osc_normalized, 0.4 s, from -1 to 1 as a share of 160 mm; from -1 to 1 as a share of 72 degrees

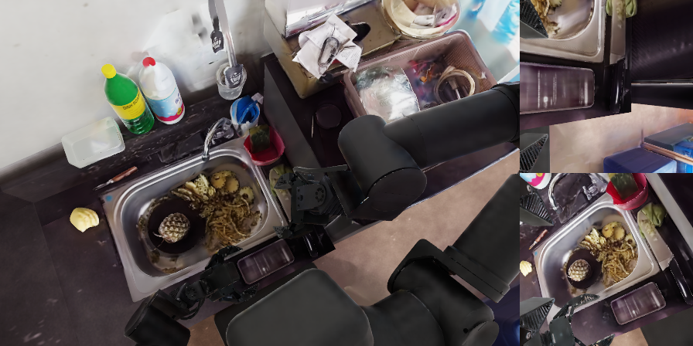R 278 -104 375, 28 30 -91, -86 49 -10, 82. L 206 7 93, 0 -71 -70, -100 0 -1, 102. Camera 158 2 1134, 26 -13 -96, -45 -89 0

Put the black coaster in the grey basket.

[0.041, 0.027, 0.019, 0.020, -0.005, -0.027, -0.59, 0.000, -0.009, -0.012, 0.001, 0.002, 0.000, -1.00]
